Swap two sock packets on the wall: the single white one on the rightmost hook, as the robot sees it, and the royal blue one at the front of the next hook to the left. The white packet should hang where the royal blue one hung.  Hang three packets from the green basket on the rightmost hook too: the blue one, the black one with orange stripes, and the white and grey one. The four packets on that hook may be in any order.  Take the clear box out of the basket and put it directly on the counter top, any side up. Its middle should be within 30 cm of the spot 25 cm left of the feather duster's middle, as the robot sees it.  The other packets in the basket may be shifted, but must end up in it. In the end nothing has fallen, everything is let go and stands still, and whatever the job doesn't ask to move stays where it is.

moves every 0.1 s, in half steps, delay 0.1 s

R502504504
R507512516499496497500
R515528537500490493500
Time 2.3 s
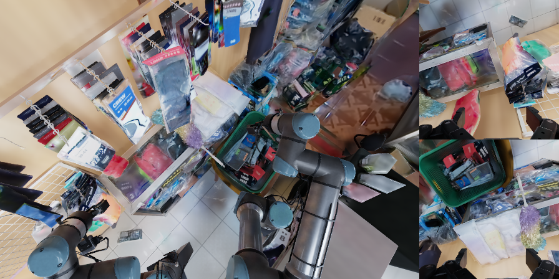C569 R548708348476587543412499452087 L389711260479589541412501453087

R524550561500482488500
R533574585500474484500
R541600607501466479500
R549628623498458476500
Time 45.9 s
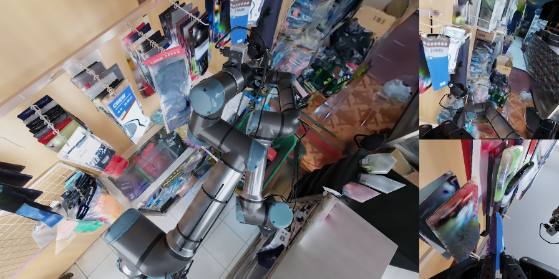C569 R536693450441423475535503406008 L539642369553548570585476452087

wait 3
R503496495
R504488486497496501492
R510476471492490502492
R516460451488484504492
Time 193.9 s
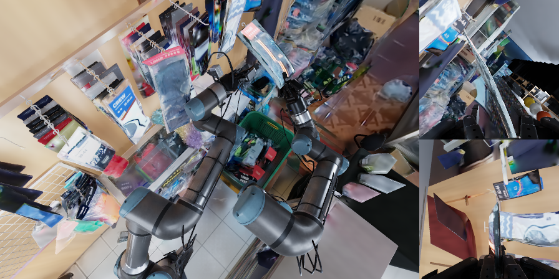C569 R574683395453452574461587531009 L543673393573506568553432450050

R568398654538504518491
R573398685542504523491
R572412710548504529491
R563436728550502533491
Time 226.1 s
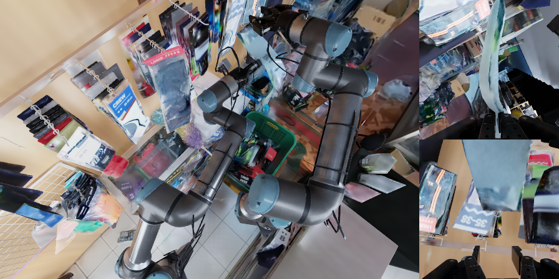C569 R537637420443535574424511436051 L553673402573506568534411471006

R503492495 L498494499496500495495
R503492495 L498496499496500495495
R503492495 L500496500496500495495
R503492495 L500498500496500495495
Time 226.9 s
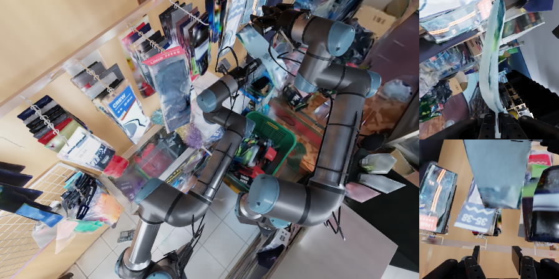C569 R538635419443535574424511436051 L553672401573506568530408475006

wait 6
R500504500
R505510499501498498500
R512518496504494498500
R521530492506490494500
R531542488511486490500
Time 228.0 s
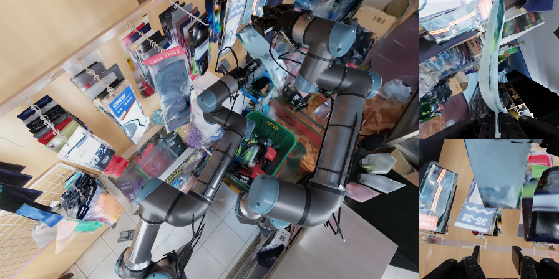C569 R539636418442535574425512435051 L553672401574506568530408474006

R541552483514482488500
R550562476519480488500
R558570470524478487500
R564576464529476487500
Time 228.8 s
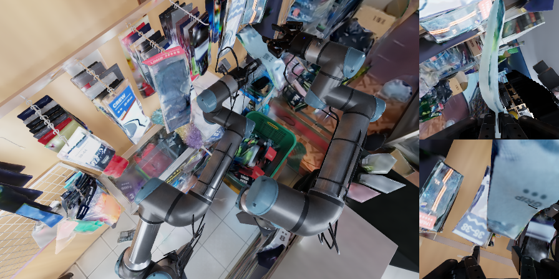C569 R551651411433528569439532428051 L553672401573506568530408475006

R584576427557482490500
R585572421562484491500
R587568415568490492500
R587564410571496491500
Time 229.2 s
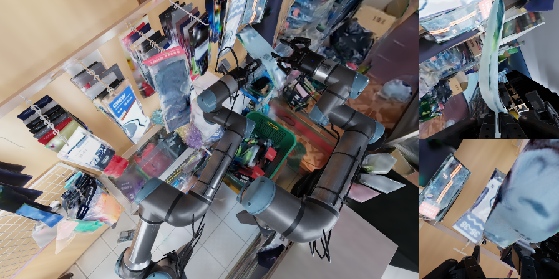C569 R561660403428515568447551432051 L553672401573506568530408475006

R587560407574502493500
R584554404577508493500
R582550403579514494500
R581544402580520492500
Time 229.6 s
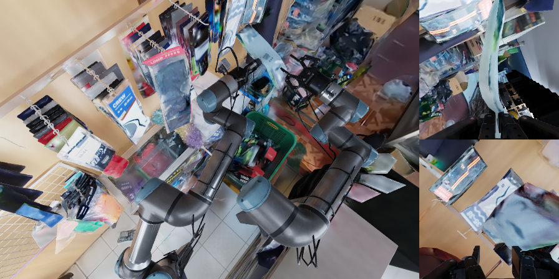C569 R572667392428496569450571450051 L553672401573506568530408475006

R579542401577526493500
R576538401575530492500
R571536405572534492500
R565532408568536492500
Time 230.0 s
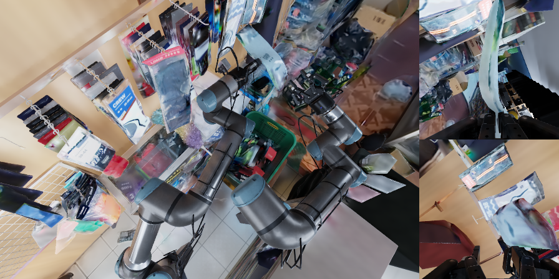C569 R580672382433478571449583477051 L553672401573506568530408475006

R559530414561536492500
R553528420555536494500
R546524427548534494500
R537522438540530496500
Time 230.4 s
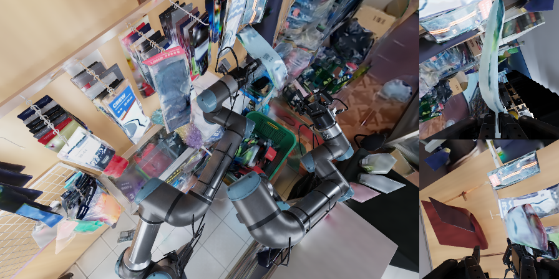C569 R589675370443459571451586511051 L553672401573506568530408475006

R530518450531524495500
R522514464523518497500
R513508478513512498500
R508506486507506500500
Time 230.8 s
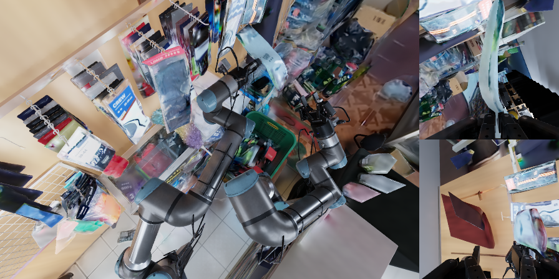C569 R593678364450449570455584528051 L553672401573506568530408475006

R504504493
R502502497
hold
hold
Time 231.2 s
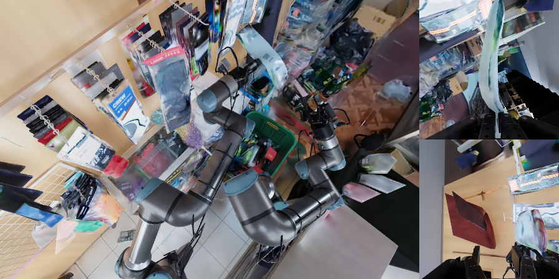C569 R593678362451448570455584531051 L553672401573506568530408475006

hold
R498504503
R493510515502500501500
R484520530503500502500
R471534548504500505500
R457548563504502505500
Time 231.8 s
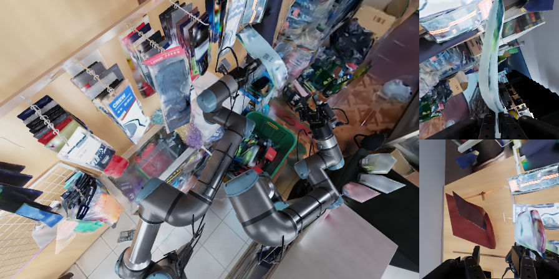C569 R593679364451447570455583532051 L553672401573506568530408475006

R444560573504502505500
R432572578
R425576574499502502500
R426572565
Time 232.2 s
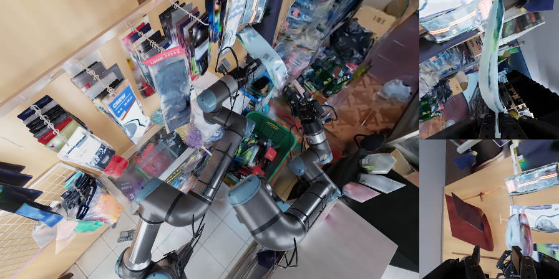C569 R587686372453445569454582534051 L553672401573506568530408475006

R438558549496502500500
R456540534
R473524521
R486512512
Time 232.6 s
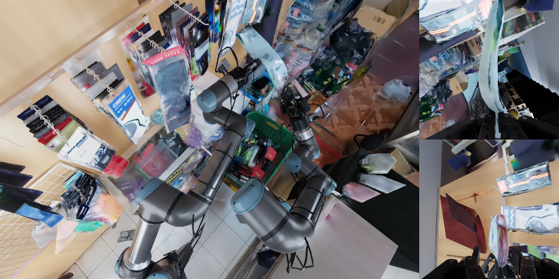C569 R579693378454446570454582533051 L553672401573506568530408475006

R494506506
R496502502
hold
hold
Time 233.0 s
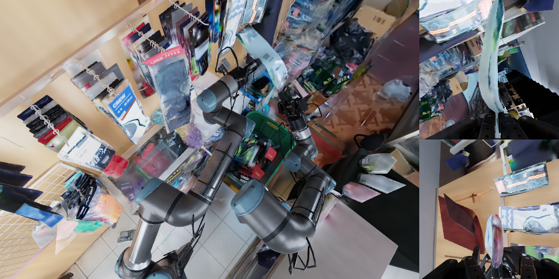C569 R578694379454446570454582533051 L553672401573506568530408475006

hold
R499494506
R489482522
R478468540
R466456556
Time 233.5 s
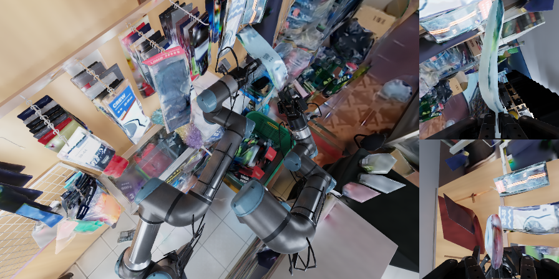C569 R578694380454446570454582533051 L553672401573506568530408475006

R459450564
R459456557
R471468541
R480482525
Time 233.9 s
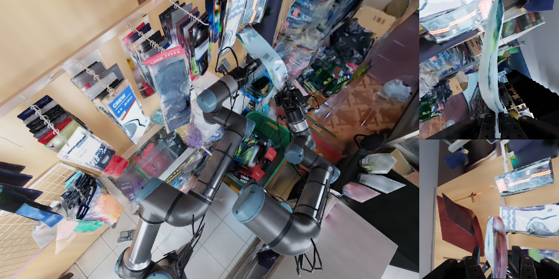C569 R573688387454446570454582533051 L553672401573506568530408475006

R490490513
R496496507
hold
hold
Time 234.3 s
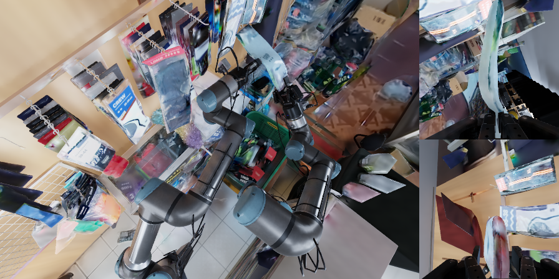C569 R571687389454446570454582533051 L553672401573506568530408475006

hold
R500500500500500500460
R501500498500500500460
R501500498500500500460
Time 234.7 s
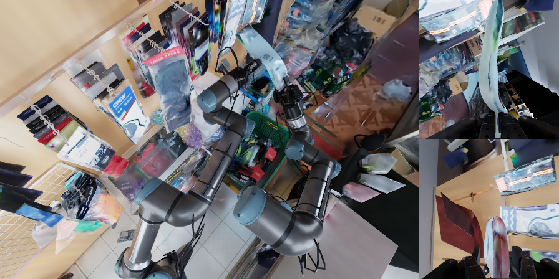C569 R571686389454446570454582533051 L553672401573506568530408475006

hold
R501500498501500498461
R500500500501500498476
R498500499501500498488
